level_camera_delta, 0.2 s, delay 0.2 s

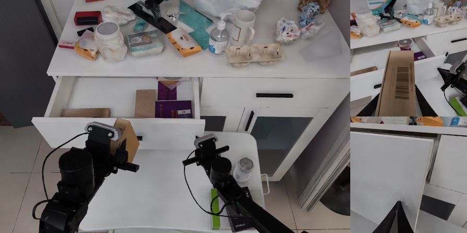R 80 857 519, -35 10 93, 94 -1 35, 0. L -147 607 363, 27 34 90, 96 2 -29, 35. Camera 1076, 0 81 59, 100 0 0

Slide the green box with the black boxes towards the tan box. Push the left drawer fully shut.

R551512456495493492500 L511584505496504500465
